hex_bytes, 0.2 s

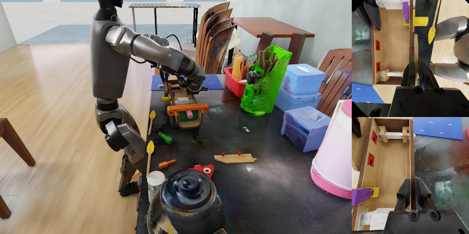R 64 431 873, -12 74 67, 99 1 17, 8. L -49 403 938, 7 89 -44, -98 -1 -18, 6. Camera 519, 0 54 84, 100 0 0

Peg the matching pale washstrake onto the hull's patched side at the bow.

800800800800800800FFF8067D87F87FD807805FFF
